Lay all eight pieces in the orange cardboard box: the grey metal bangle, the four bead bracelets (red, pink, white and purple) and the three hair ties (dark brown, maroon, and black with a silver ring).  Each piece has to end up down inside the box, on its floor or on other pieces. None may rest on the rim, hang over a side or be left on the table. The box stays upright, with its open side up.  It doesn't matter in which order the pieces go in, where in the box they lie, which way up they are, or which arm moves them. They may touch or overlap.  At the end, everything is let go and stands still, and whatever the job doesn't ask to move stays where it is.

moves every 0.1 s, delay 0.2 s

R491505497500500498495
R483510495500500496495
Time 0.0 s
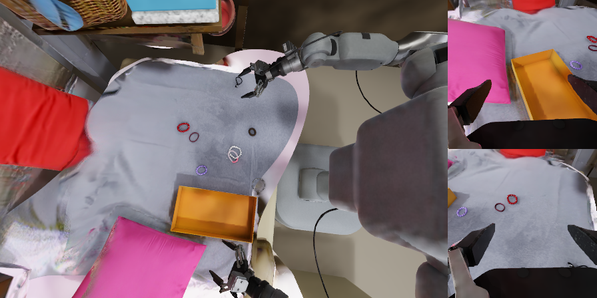C578 R514673352419558491490501599101e662631361 L493674192428559536540494591100e635630139

R466519489501499493484e452503536
R453527485502499490486e428490554
R446532483502498488478
R444534484502499487485
R442533485503499487478e399475531
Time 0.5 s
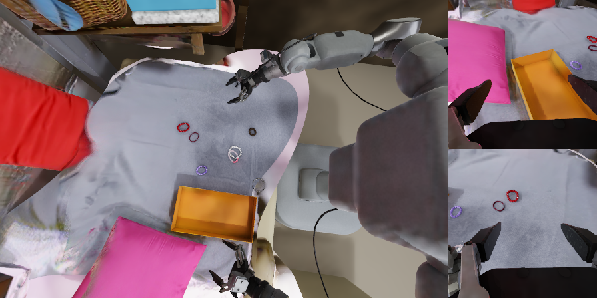C578 R496684346429569491490502599081e638630374 L493674192428559536540494591100e635630139

R442532487504498487484e397472519
R439534488504499486477e395472504
R434534490504500486484e392470491
R439529492505500488481e403470481
R447523500505500491488
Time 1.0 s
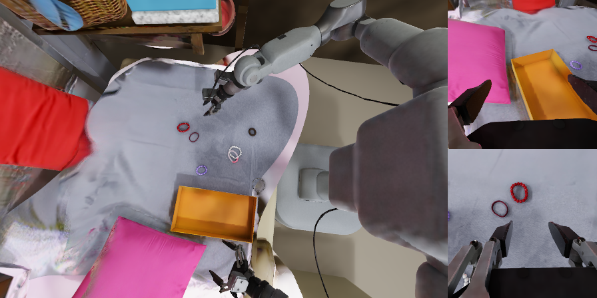C578 R469702334448585490488504599048e594621382 L493674192428559536540494591100e635630139

R465516504504500494490
R479511505502501495495e467484485
R491506504e483489493
R495501504
R500501502
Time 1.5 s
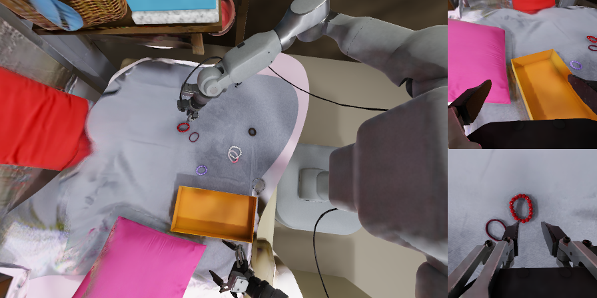C578 R453709332457590494488501599034e565612373 L493674192428559536540494591100e635630139

hold
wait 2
R496508499
R492516499
R488530500
R485541502e477506477
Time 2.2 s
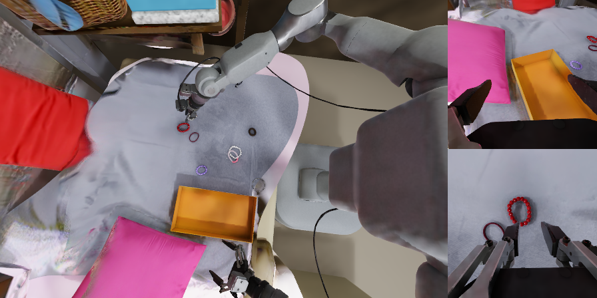C578 R451711332457590494488501599033e562612370 L493674192428559536540494591100e635630139

R487540503e477505476
R488533508
R490520508
R497514505
R499508504
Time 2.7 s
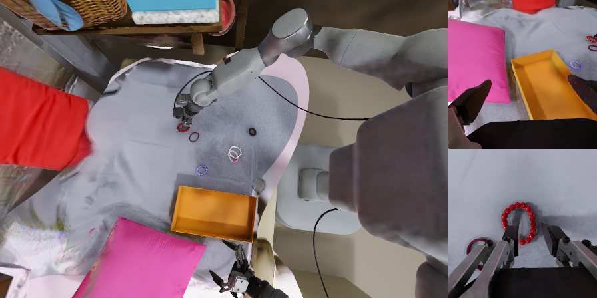C578 R444727331457590493488501599033e554616361 L493674192428559536540494591100e635630139

R499506501e493494496
R500505501e493492497
R500500500
R500500500500500500500
R503501500
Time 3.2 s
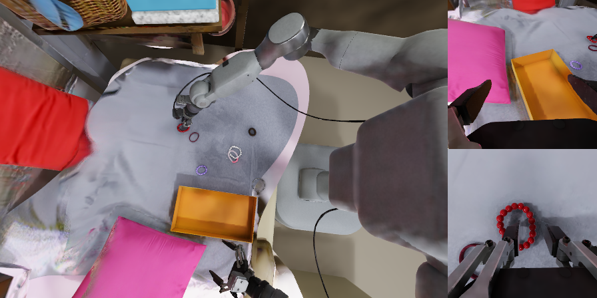C578 R443728331456590493489502599033e552616359 L493674192428559536540494591100e635630139

R504500501
R502499501e500496502
hold
hold
hold
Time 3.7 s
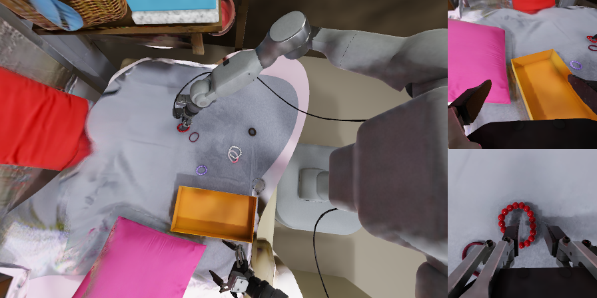C578 R444728331457590493489503599033e553616359 L493674192428559536540494591100e635630139

hold
R501502501501499500500
R501503503503499500500
R501504502
R499504499
R499503500e493493496
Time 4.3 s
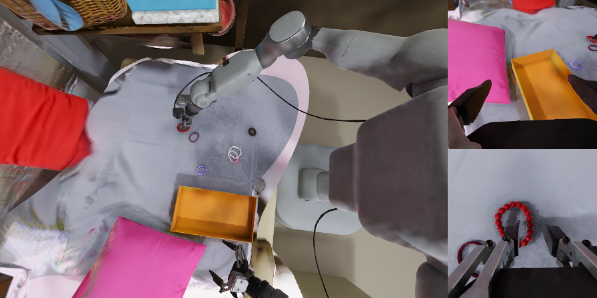C578 R444729332457590495488500599033e552615359 L493674192428559536540494591100e635630139

R500503501e493491497
R501502503
R501502502
R501502501
R501501501
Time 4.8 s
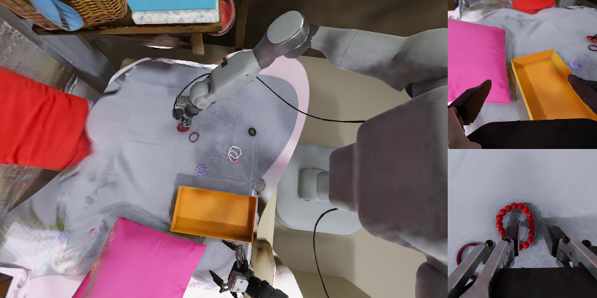C578 R443729331457590495488500599033e550613358 L493674192428559536540494591100e635630139

R501501501
R501501501
R501501501
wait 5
R501502500
R501502500
R501502501500500500467
R501502501500500500467
R501502500500500499479
R501501499500500499491
R501501499500500500491
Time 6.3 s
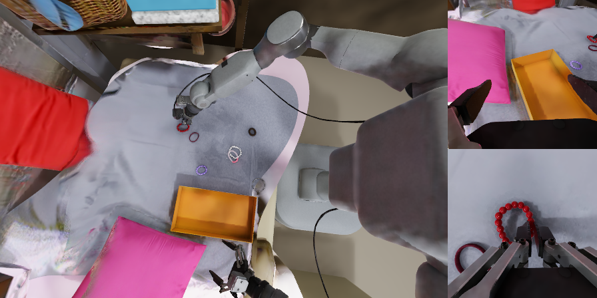C578 R443729332457590495488500599010e550613358 L493674192428559536540494591100e635630139

R501501499500500500491
R501492499
R501483499
R501462493
R499444485e505466521
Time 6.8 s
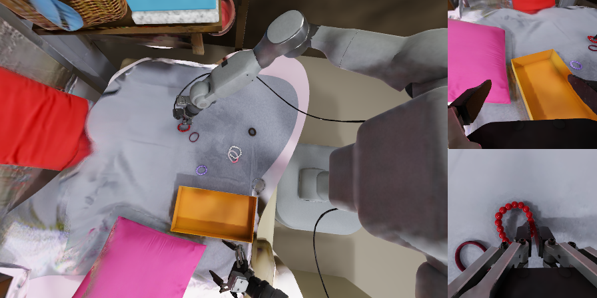C578 R445729333459591496488499599010e551611360 L493674192428559536540494591100e635630139

R503446469498499503491e504468517
R509459462499498502491
R511476467
R504482478
R499487491e498488501
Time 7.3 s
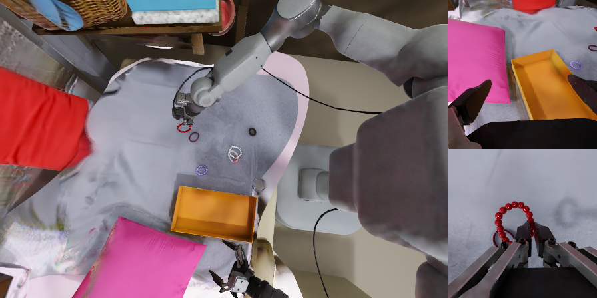C578 R450710322458591495488500599010e553601366 L493674192428559536540494591100e635630139

R497491496e497489500
R495493498
R496495496
R495494496
R495494497
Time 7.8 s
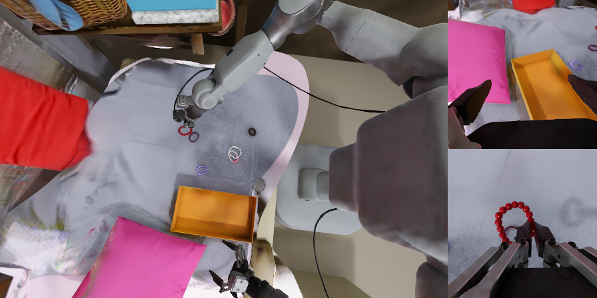C578 R451708320458591496489500599010e553599367 L493674192428559536540494591100e635630139

R497495497
R498497498
R499498499
hold
hold
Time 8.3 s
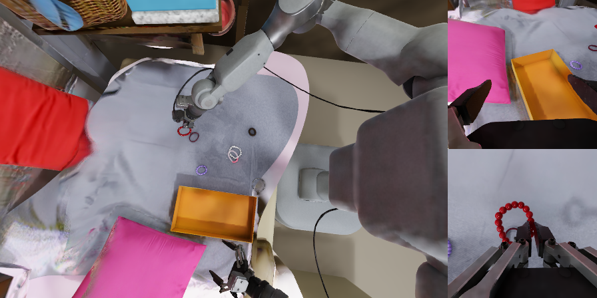C578 R450707320457590495488500599010e553599367 L493674192428559536540494591100e635630139

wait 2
R504500492500499500491
R508500483500497500491
R518501465500495500491
R525501452500493500491
R532502439499490499491e492496492
R533503439500490499491e489497489
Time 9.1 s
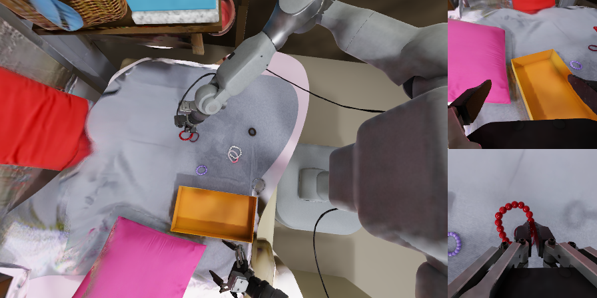C578 R456706308457590493483500598010e552599365 L493674192428559536540494591100e635630139

R532502441501491500491
R532501440500491500491
R534503440499490499491
R534503441499491499491
R533503442500491499491
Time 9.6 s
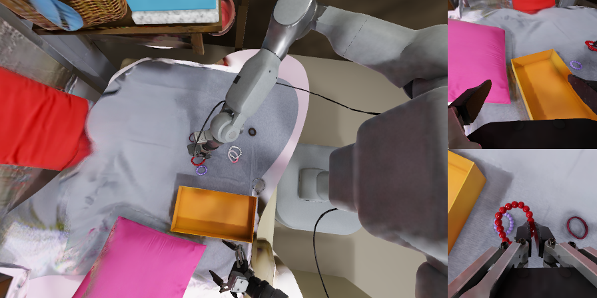C578 R471706278458590485467500594010e546600359 L493674192428559536540494591100e635630139

R534503440500491499491
R533502441500491499491
R533502441500491499491
R531501442500491500491
R532502442500491500491
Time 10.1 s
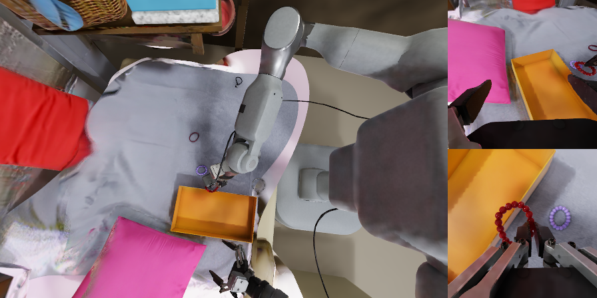C578 R487707248462590480453500588010e539605345 L493674192428559536540494591100e635630139

R531507444500492500491
R530512445500492499491e496525463
R520528465500495499491e503531472
R511541481500498499491
R504544497
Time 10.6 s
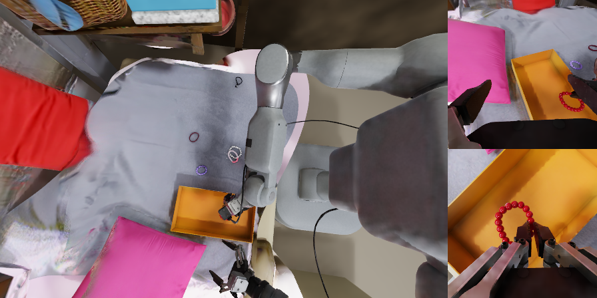C578 R501711220465590473440501580010e536613329 L493674192428559536540494591100e635630139

R502538501
R500527503e510521498
R501520502e510519500
R502510501500500500523
R500504502500500500523
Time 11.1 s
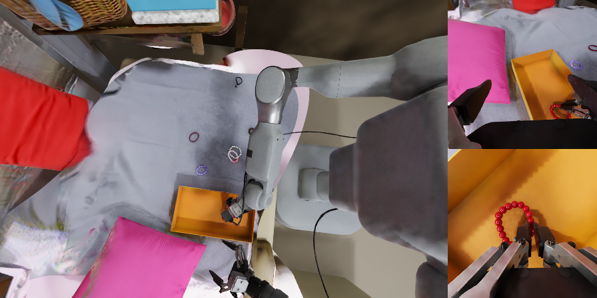C578 R502727219466590474440500580010e538622324 L493674192428559536540494591100e635630139

R500502501500500500519
R501502501500500500506
R501502501
R501502501
hold
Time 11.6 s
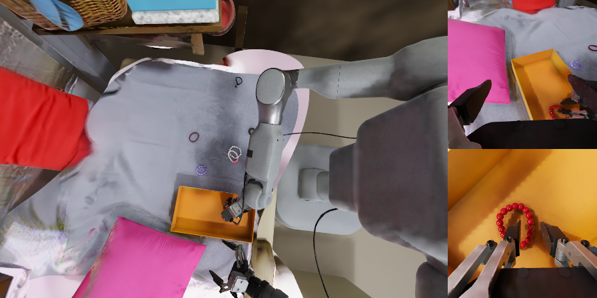C578 R502728220465590474440500580031e539624324 L493674192428559536540494591100e635630139

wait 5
R500492500
R500483500
R497463503
R495448507500501500500
R486453523499503501500
R482465536499503501500e504480537
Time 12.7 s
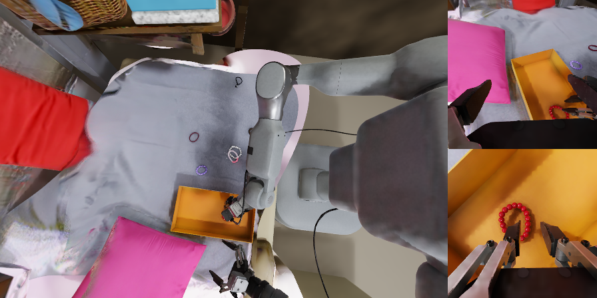C578 R502716223466591475441500581031e539620330 L493674192428559536540494591100e635630139

R479485552500505500500
R477493552499506500500
R476499556500506500500
R475499556501506501500
R476500557501506501500e511479529
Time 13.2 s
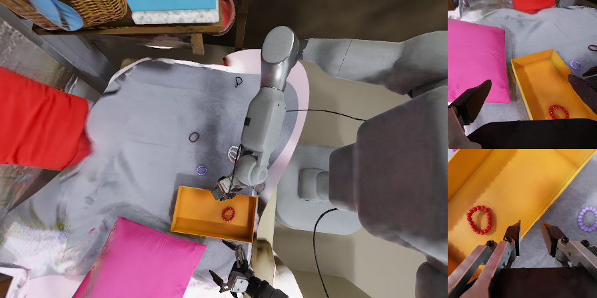C578 R491708247463590477449501586031e543611348 L493674192428559536540494591100e635630139

R476500556500506500500e512478527
R476500552501505500500
R479500545501505501500
R487499529500503500500
R492499518500502500500
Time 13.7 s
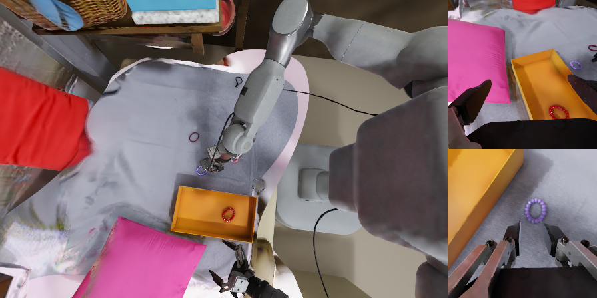C578 R479709273461590481457501590031e548604360 L493674192428559536540494591100e635630139

R495498508e497489500
R498499503e496490498
R498499500
R499499498
R499499498
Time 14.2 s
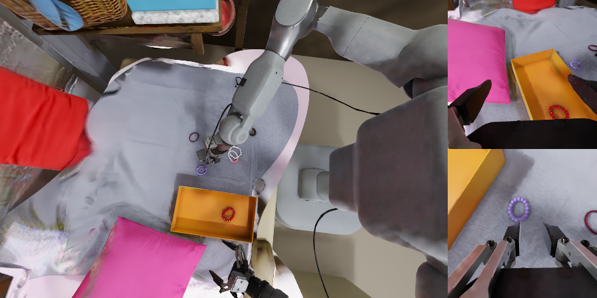C578 R477709278461590482459500591031e549601363 L493674192428559536540494591100e635630139

hold
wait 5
R497508498
R493517497
R489532495500499500500
R485542494501498500500
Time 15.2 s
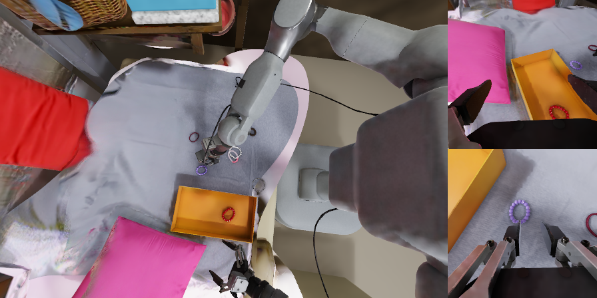C578 R475711277460590481459501591031e548602360 L493674192428559536540494591100e635630139

R486541496e487517475
R487535497
R491523500
R496515501
R498508502
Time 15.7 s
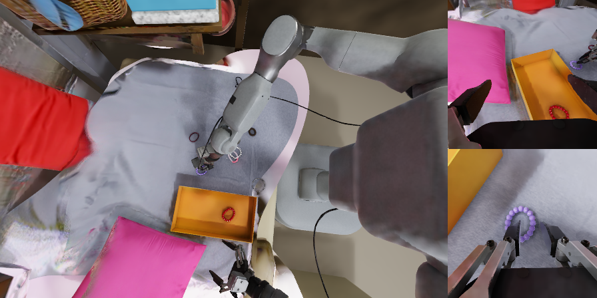C578 R469728273461590481457500590031e543609350 L493674192428559536540494591100e635630139

R500504501
R501502500500499500469
R501502500500499500468e497496498
R501502500500500499480e497496498
R501501501500500499492
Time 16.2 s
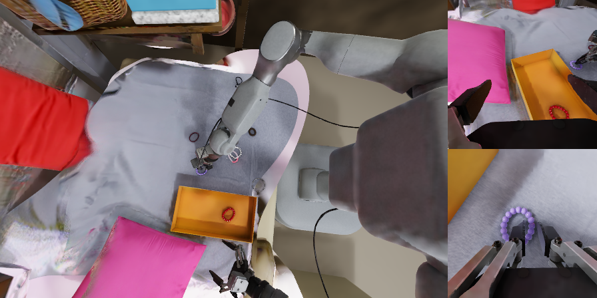C578 R468730273460590481457500590009e543610349 L493674192428559536540494591100e635630139

R500501501500500500492
R501501500500500500492
R501492500
R501482500
R501462493
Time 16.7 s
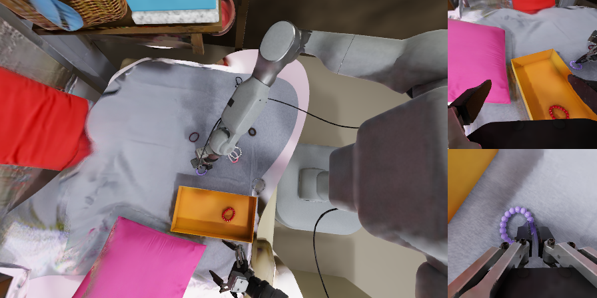C578 R469729273461590481457500590009e542608349 L493674192428559536540494591100e635630139

R501447485
R505451470
R509463463
R511478469
R506485479
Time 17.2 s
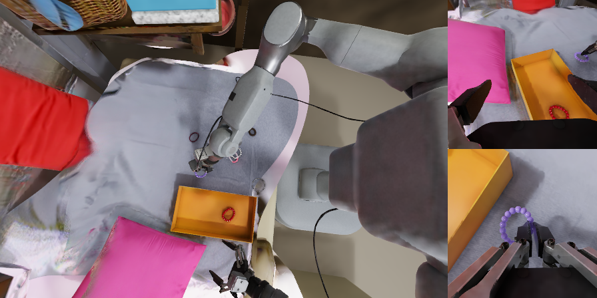C578 R471711265461590482458500591009e541601351 L493674192428559536540494591100e635630139

R501492493e495489495
R500496496e496490496
R498498499
hold
R499498499
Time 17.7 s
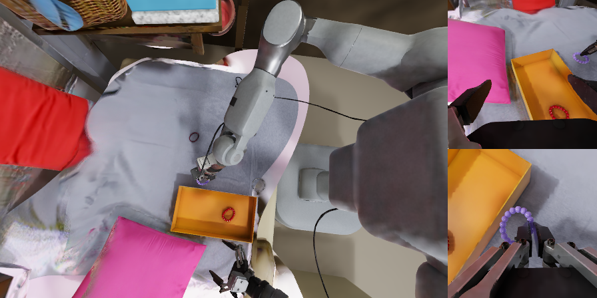C578 R473707260461590481457500590009e539599348 L493674192428559536540494591100e635630139

R499498499
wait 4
R503500492499497501492
R505500484499494501492
R513501466498487503492
R517501452496482505492
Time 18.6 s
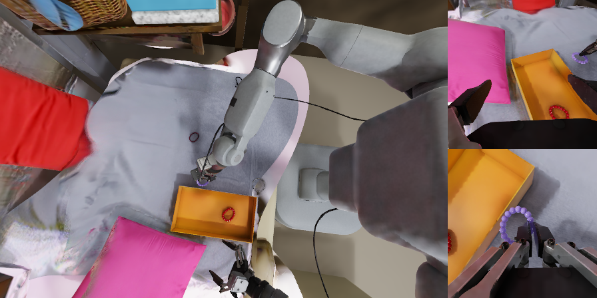C578 R474707257461590479454501589009e538598347 L493674192428559536540494591100e635630139

R522502445495480504492
R523503444496480504492
R520508446496480505492
R519514448496481505492
R512528469498488503492e500528481
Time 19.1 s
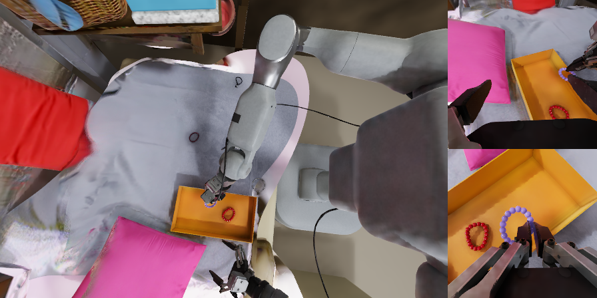C578 R483706229464583457425502566009e535602338 L493674192428559536540494591100e635630139

R506538484499494501492e506536486
R502540497
R501533500
R499523502
R500517502e508519499
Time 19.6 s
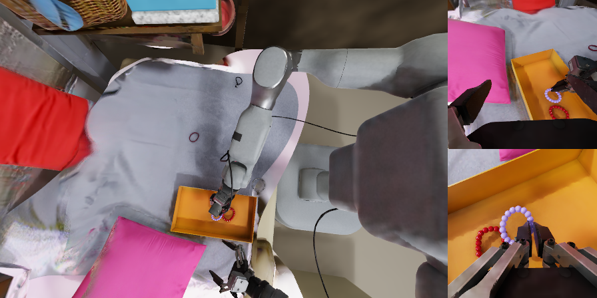C578 R487722219468581451417501556009e536612331 L493674192428559536540494591100e635630139

R500508501501500500523e507515502
R500504501500501499523
R498500501500501500519
R499501501500501500506
hold
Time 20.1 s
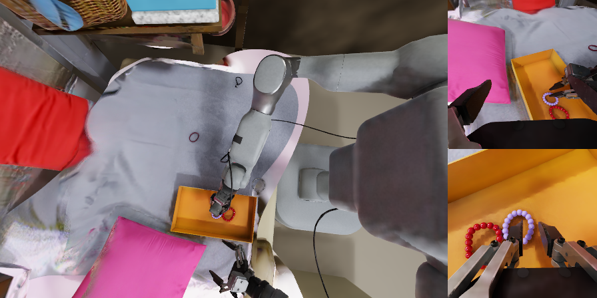C578 R487726219468581451417501556029e537617330 L493674192428559536540494591100e635630139

hold
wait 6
R500491501
R500482501
R500462505500501500500
R502448510499503500500
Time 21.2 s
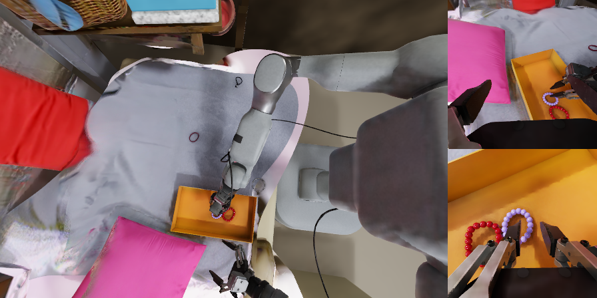C578 R487724220468582452418501557030e538616334 L493674192428559536540494591100e635630139

R507456528499508500500e512487541
R515473544499511499500e522496548
R522490554499514497500
R522496555499515497500
R522498556499515498500
